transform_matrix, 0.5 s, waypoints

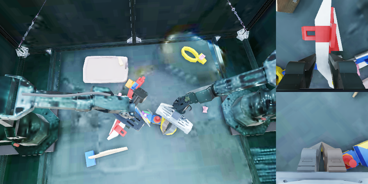R -55 -92 28, -41 36 -84, 65 76 2, 0. L -1 69 72, 2 3 -100, 67 74 4, 24. Camera -168 27 795, 37 -3 -93, -9 -100 -1
right matrix: -0.648 0.645 -0.406 -0.055 0.535 0.764 0.361 -0.092 0.543 0.017 -0.840 0.028; gripper: 0.000
left matrix: -0.740 0.673 0.023 -0.001 0.673 0.739 0.027 0.069 0.001 0.036 -0.999 0.072; gripper: 0.024

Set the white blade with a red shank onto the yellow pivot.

right matrix: -0.653 0.642 -0.402 -0.055 0.542 0.767 0.343 -0.097 0.528 0.006 -0.849 0.023
left matrix: -0.733 0.680 0.022 -0.003 0.680 0.733 0.018 0.065 -0.004 0.028 -1.000 0.061; gripper: 0.011
